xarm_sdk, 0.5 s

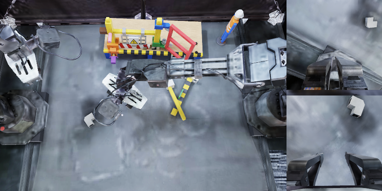R 39 92 65, -10 24 -96, 59 80 14, 43. L 86 330 212, 0 -1 -100, -87 -49 0, 2. Camera -177 20 787, 31 -1 -95, -3 -100 0
right.set_servo_cartesian([39.1, 91.5, 64.7, 171.6, -12.8, 145.5])
right.set_gripper_position(589)
left.set_servo_cartesian([85.9, 330.3, 211.5, 179.7, -0.5, -60.7])
left.set_gripper_position(27)

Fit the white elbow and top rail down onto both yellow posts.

right.set_servo_cartesian([15.7, 142.3, 53.6, 175.9, -34.9, 134.7])
right.set_gripper_position(571)
left.set_servo_cartesian([85.8, 330.2, 211.7, 179.7, -0.5, -60.7])
left.set_gripper_position(16)
